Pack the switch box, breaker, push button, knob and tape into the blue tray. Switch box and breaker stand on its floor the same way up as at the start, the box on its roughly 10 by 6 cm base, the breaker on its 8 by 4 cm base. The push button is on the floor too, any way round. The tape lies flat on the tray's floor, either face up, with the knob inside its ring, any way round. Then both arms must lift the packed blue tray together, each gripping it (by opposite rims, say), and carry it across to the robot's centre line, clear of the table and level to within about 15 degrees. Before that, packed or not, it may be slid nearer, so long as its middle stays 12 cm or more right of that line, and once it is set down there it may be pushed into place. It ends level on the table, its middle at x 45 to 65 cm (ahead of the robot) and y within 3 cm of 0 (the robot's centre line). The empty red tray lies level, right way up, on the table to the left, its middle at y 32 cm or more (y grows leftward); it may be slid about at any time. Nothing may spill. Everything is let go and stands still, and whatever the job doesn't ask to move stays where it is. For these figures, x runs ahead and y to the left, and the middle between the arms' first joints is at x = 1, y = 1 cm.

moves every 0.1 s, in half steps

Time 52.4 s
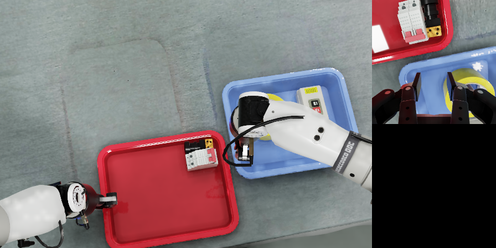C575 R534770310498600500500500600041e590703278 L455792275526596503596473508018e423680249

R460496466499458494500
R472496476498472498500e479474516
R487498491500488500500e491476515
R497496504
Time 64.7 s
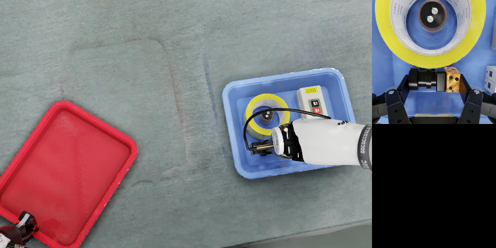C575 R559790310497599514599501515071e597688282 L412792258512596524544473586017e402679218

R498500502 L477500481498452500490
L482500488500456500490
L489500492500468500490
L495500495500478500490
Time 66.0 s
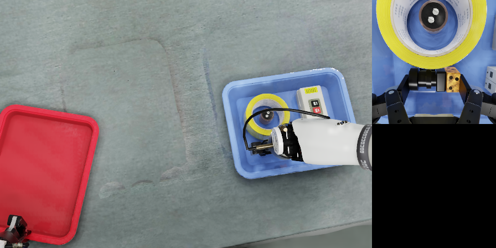C575 R558790311497599514599501515071e597688282 L408792256504596527516473595017e400680214

R500500500500500500514 L498500500500500500526
R500500500500500500513 L498500500500500500526
R502500500500500500511 L500500500500500500520
hold
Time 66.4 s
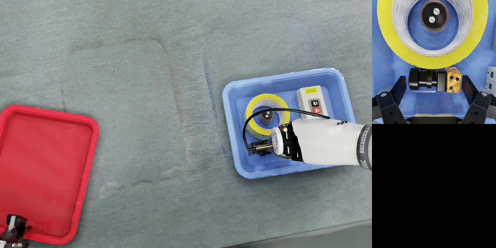C575 R558790311497599514599501515082e597687282 L408792256504596527516473595041e400679213

hold
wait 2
R502480500 L499468496
R502462500 L500434492
R500448502 L511418506
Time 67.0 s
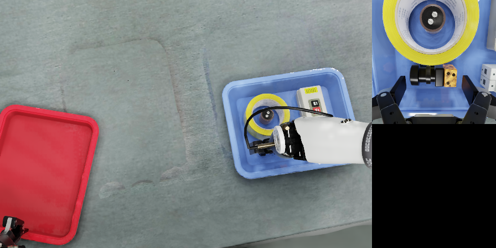C575 R559785310498599514599500515082e599684282 L409784254504597525516475595041e399675209

R498440502 L525418519502498498500
R501438504 L552448538501472486500
R507438507 L569478554499446475500
R530452516505500507500 L596498563495444473500
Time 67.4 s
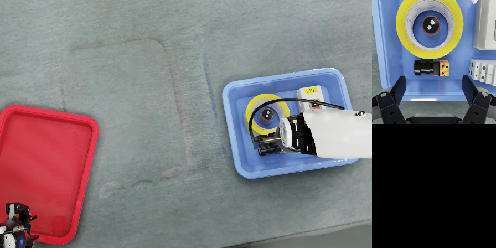C575 R560774312496599515599502516082e604676282 L421775262508596526485476596041e399673210

R548468525510502514500 L611504570495444473500
R570486530511504514500 L618506574495446473500e526544566
R575494533511504516500 L617506571493446472500e531552561
R581498532511506516500 L617508569493442470500
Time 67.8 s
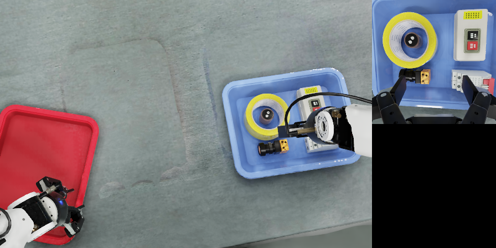C575 R573770318484596523598512515082e617673276 L444775278517595528441487580041e405681224

R583500532511506514500 L617508569493442470500
R581500532511506514500 L619508570493444470500
R581500532511506514500e546516460 L619506572493444472500
R581502532511504516500e540520461 L619506570493442472500
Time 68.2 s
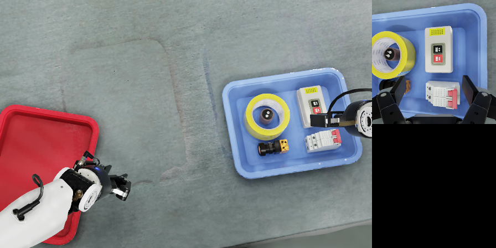C575 R588769326474591532596523515082e626674268 L468776294523592533411506545041e416692236

R580504530511506518500 L621506570495442471500e573576543
R570512526511506516500 L623508570496444469500e583582536
R559520521511504514500 L622510566492442468500
R548534513508504512500 L607506557493450474500
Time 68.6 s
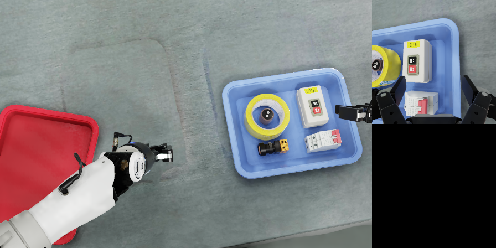C575 R602772332464584541593533514082e629679264 L490777310526588540404527502041e432706244

R541542510506504511500 L595504549496458479500
R524542505504500509500 L563504530497472485500
R516540501505500507500 L542502516498486489500
R504522501 L517500509499492496500
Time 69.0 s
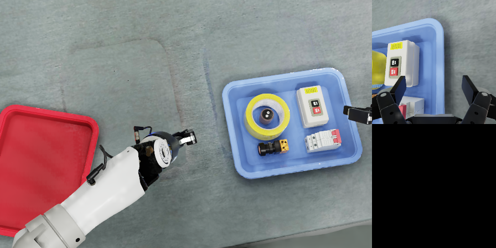C575 R608779333459580544591538515082e627687264 L501777316526586543408536484041e443712247

R498510498 L508500502
R496500501
R496500501
R496500501
R496500499
hold
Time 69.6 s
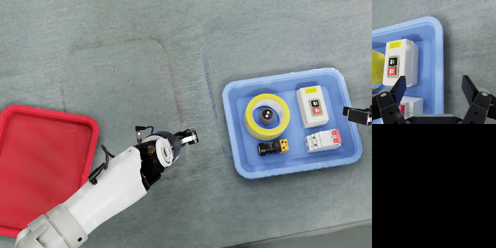C575 R608780333459580544591538515082e627688264 L502777316526586543408536484041e444713247

hold
hold
hold
R495518503500502500464
R493534507500502500464
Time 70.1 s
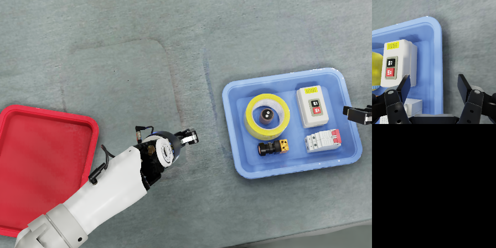C575 R607782334460580545591538514063e625690265 L502777316526586543408536484041e444713247

R487538506498500500475
R491534506498500500493
R491530506
R491530504
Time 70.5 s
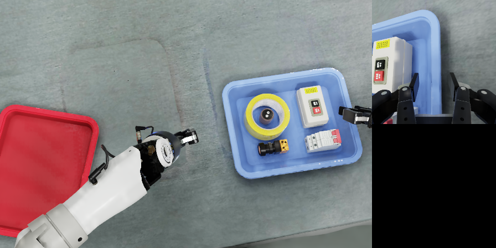C575 R606788335460580545591538514048e620696266 L502777316526586543408536484041e444713247

R494518501
R496508499
hold
hold
